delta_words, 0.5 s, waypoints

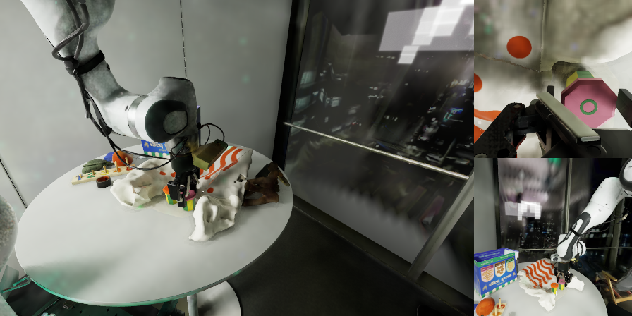R -141 386 495, 0 100 0, -29 0 -96, 67. Camera 426, 2 44 90, 100 -3 0

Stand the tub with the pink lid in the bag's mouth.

R up 39 tipaway 0 open 1
